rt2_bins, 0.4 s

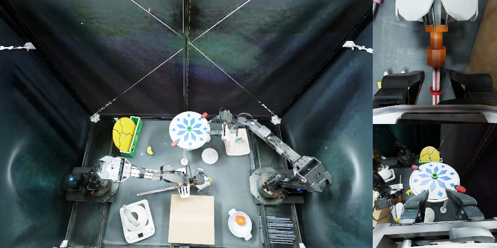R 242 -120 278, 14 89 -44, 99 -15 1, 44. L -5 7 36, 2 -9 -100, -98 -18 0, 31. Camera -204 -2 1250, 43 0 -90, 1 -100 1

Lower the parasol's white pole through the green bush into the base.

0 128 128 128 128 128 128 88 128 128 129 128 128 128 255
